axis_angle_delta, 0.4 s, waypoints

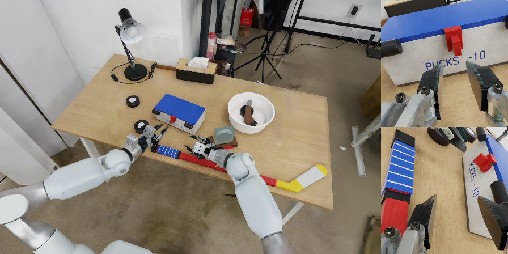R 586 -11 86, 44 80 -41, 80 -14 58, 45. L 635 126 83, 92 -29 -27, -32 -94 -10, 25. Camera 30 -184 952, 58 17 -79, 28 -96 0

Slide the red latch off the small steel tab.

right position: 1.4 -0.5 0.2; rotation: -0.36 -0.89 -0.28 17.1; gripper: 4.4
left position: 0.6 -0.7 0.4; rotation: -0.97 0.19 -0.17 5.8; gripper: 2.4
